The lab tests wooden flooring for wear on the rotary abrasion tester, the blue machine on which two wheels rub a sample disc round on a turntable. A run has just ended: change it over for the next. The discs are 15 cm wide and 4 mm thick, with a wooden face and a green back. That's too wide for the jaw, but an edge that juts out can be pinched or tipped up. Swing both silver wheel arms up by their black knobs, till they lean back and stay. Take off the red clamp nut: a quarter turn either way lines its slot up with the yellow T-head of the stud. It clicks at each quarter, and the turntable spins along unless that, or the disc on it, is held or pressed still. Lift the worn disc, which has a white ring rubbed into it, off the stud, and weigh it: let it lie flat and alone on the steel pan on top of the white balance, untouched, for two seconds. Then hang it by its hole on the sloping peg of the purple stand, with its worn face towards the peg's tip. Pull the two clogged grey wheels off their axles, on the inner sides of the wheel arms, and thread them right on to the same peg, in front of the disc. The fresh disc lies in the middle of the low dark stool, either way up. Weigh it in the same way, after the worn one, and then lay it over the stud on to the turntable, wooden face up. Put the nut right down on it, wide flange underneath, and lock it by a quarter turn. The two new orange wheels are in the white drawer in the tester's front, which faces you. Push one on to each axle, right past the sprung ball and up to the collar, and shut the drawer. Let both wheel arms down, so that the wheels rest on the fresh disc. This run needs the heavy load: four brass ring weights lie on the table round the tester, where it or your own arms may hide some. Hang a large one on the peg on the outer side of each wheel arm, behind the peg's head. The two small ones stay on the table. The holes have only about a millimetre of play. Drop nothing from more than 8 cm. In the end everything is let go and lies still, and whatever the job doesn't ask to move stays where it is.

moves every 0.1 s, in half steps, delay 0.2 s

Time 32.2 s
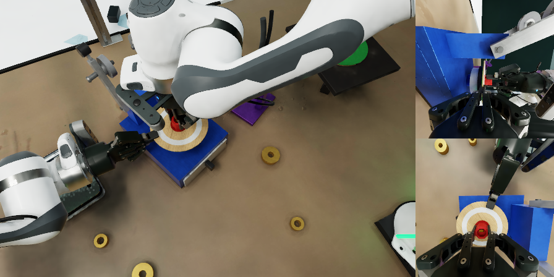C565 R481663338500600500428500570033e590552316 L468665331590500544500400500005e368574234

R500440500 L504464498
R500446496 L506468494
R498468494 L502484494
R500488494 L502488498
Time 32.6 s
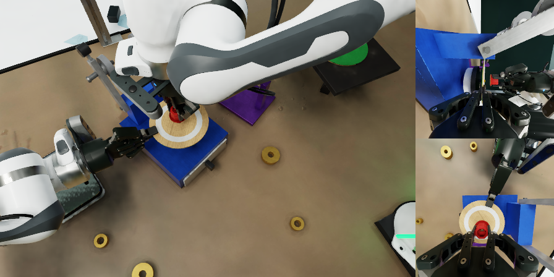C565 R481652339500600501429500570033e593549314 L469660332590501544501400500005e369571232

R498502494 L500488502
R498500496 L498486504
R496496498 L498486506
R498498496 L496484506
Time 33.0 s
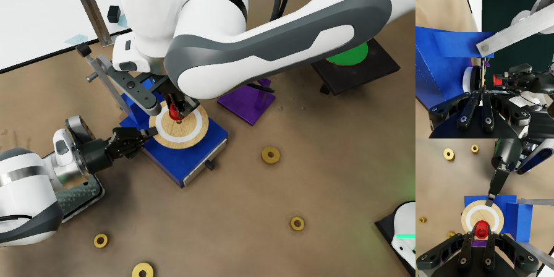C565 R481649339501600500428500570033e593549313 L469659331590502544501400501005e369570232

R498498496 L496484508
L496492504
L500496498
L504490496
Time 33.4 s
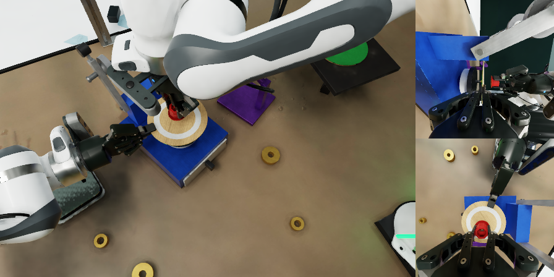C565 R481649338500600500428500570033e593549313 L468657332590500544500400500005e369569231

L504486494
L502490494
L500498498
hold
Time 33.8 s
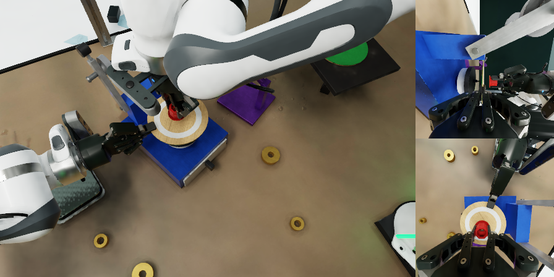C565 R481649338500600500429500570033e593548313 L468655332590500543500400500005e369568231

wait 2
R525496515 L479494481
R551492530 L456488462
R566490539 L440480447
R557498519 L442486447498498502496
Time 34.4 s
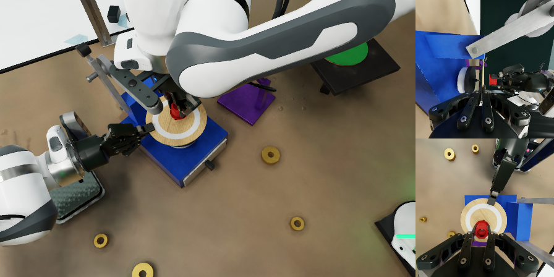C565 R484648340501600500429500570033e595547312 L466654330590501544500400501005e368566229

R550506498 L450494452496496506495
R550508494 L452494454496496508495
R549512480 L448494454496496508496
R546520464 L444500455496496508495
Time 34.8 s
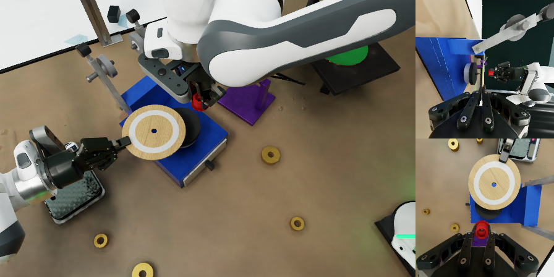C565 R496648344501600500429501570033e603541309 L454652320589504546503400503005e365557220

R540526450 L444502457496496508495
R540524452 L444504463496496508496
R542524454 L439508467494496510496
R542526452 L439510469494496508496
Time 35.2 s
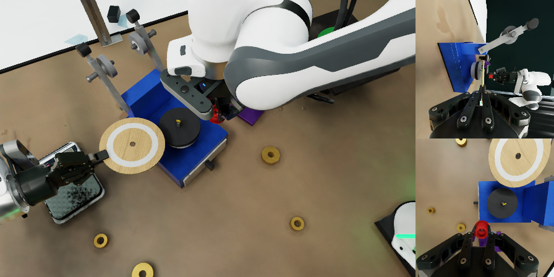C565 R506652337501600500428501570033e608536301 L442653312587511549509401506005e365548211

R540528452 L439512471496496508496
R538528452 L437516475496496508496
R538528454 L435518477494496510496
R534532462 L437516477494498510496
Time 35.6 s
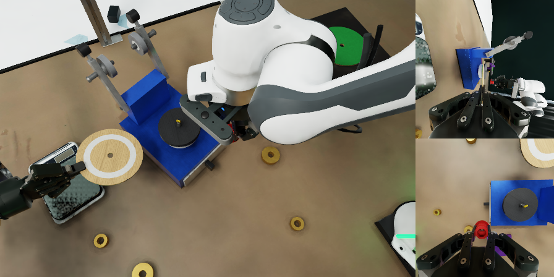C565 R514658326501600500429501570033e611532292 L428656306584519551515402511005e367543205

R528536467 L439516477496498510496
R523542469 L437516479496496508496
R517546477 L435516479494496508496
R511552482 L435516477494496508496
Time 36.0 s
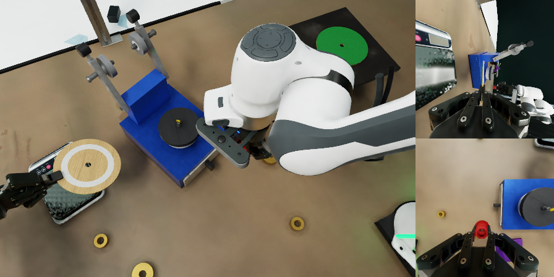C565 R521665318501600500428501570033e613531287 L415659302580527553522404515005e367541201

R507556488 L437516477494496510496
R502562496 L437518477494496510496
R498562500 L437518477494496510496
R494560500 L441514481496496508496
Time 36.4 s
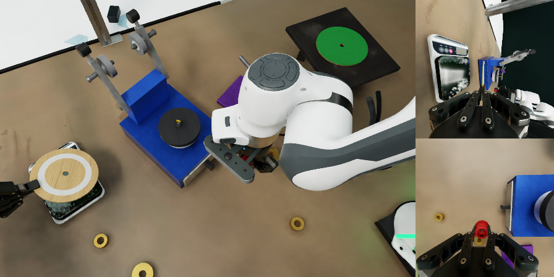C565 R524675315500600500429501570033e610532293 L401663298576534555527406521005e366539197

R494538500 L465510486
R496530500 L490502494
R496530500
R496538498
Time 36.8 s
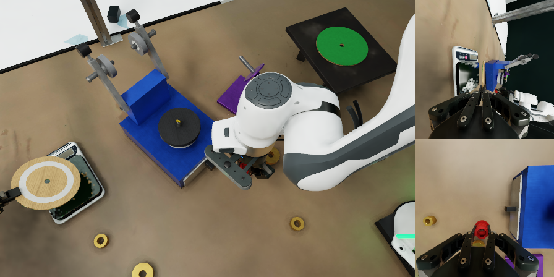C565 R524685315500600500429500570033e605537302 L391666295573539556531408524005e366539196

R496532502
R496522502
R496518498
R496518498
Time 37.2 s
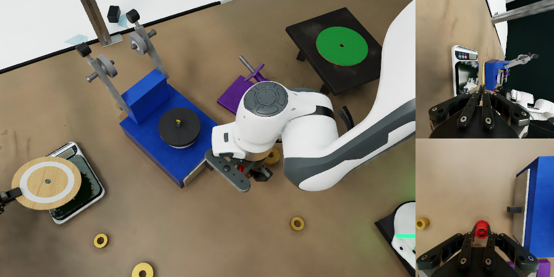C565 R524692315500600500429500570033e602540306 L391666295573539556531408524005e366539196

R496514500
R496514500
R496516498
R496514498
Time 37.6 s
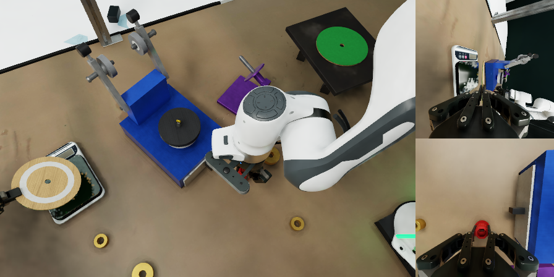C565 R524695315500600500429500570033e600541308 L391666295574539556531408524005e366539196

R496508498
hold
hold
hold
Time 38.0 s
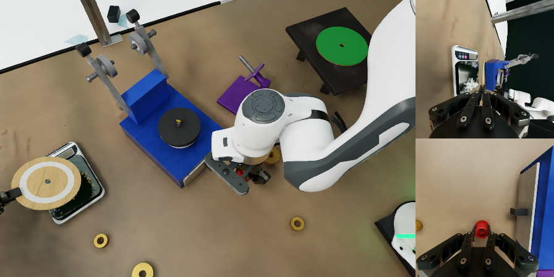C565 R524696315500600500429500570033e599542309 L391666295574539555531408524005e366539196

hold
R498500500500500500523
R500500500500500500523
R500500500500500500523
R500500500500500500516
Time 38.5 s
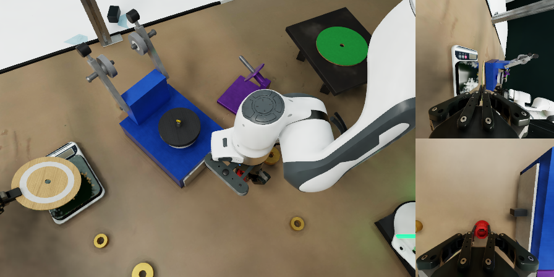C565 R524696315500600500429500570036e599543309 L391666295574539555531408524005e366539196

R500500500500500500507
hold
hold
hold
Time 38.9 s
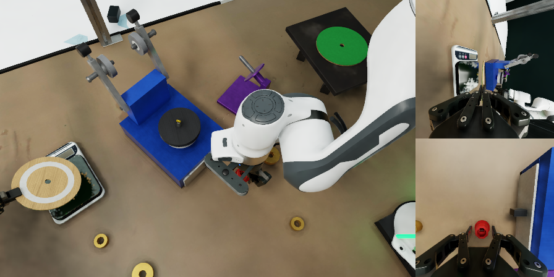C565 R524696315500600500429500570056e600542308 L391666295574539555531408524005e365539196

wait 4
R500470500 L498518502
R500440500 L496538504
R506438500 L496540506
R508444496496504498500 L494534508
R504444494492506500500 L494530506
R502432502494506500500 L496536506
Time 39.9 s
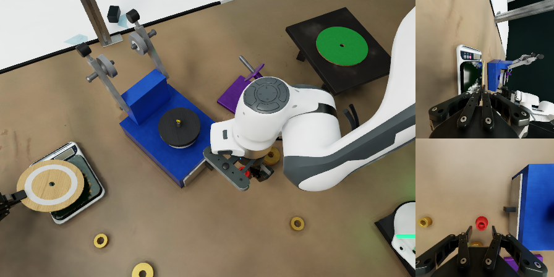C565 R523686315500600500429500571056e605537302 L390672295574539555531408524005e361543199

R504428496494508500500 L500522506498500502524
R504432490492508502500 L500504506498500504523
R506432500492508502500 L504498504496500506522
R504430496492508500500 L502512500496500506512
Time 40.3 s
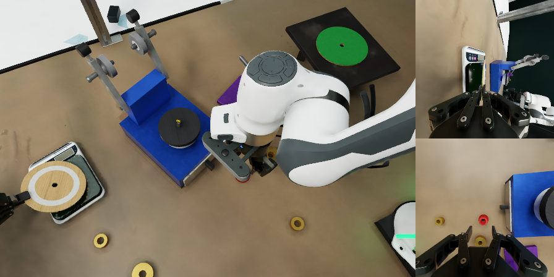C565 R523673315499600496433503575056e611532292 L390676296573539555531408524010e358546202

R500430494492508500500 L494528496496500508500
R502430498492506502500 L494532496496500508500
R504432498492506502500 L494532500494500508500
R504430496492508502500 L496532502494500508500
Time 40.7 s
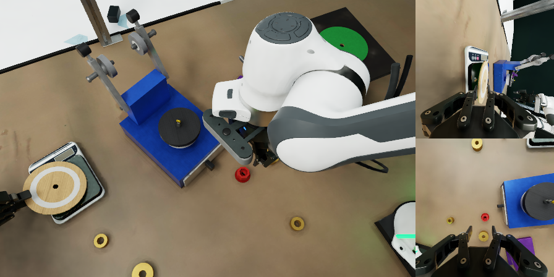C565 R523658315498600491438506578056e616529278 L389679295572545554536411527028e359545202

R500432496492508502500 L498532502494500508500
R502432494492508502500 L498530500496500506500
R502438496492508502500 L498524502498500506500
R502444496494506500500 L498518502
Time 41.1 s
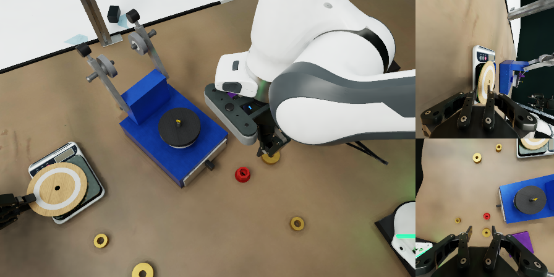C565 R523644315496599486443509582056e620528269 L389685295569551551540414531028e359547205

R500458496496504500500 L498514502498498504500
R500480496 L498518502
R502494496 L500522502498500504500
R502502496 L492516498
